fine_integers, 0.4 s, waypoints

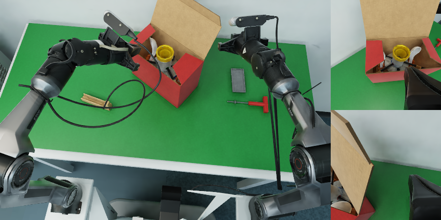R 487 -186 229, 79 18 -58, 22 -98 0, 0. L 392 110 269, 57 -54 -63, -68 -73 1, 0. Camera -30 1 861, 38 2 -93, 7 -100 0
48665,-18598,22854,-26893,-2946,-13839,0,39192,10964,26940,23982,-9344,11398,0

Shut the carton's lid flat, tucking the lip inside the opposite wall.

53772,-16917,22823,-26287,-3011,-14677,0,39177,10955,27188,23970,-9260,11692,0
